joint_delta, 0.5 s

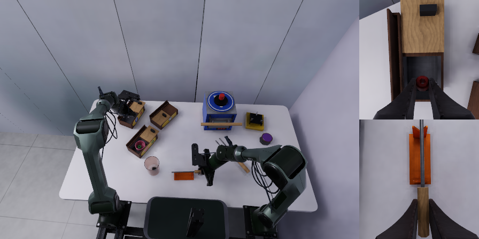R joints 41 102 -40 39 25 -87, 189 -61 56, 0 36 -93, 100 7 2, 14. L joints 10 124 -90 -11 44 35, 485 340 75, 29 -11 -95, -34 -94 0, 19. Camera -146 17 981, 56 3 -83, 5 -100 0

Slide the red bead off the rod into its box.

R498508500491508510486 L501498500502500500481
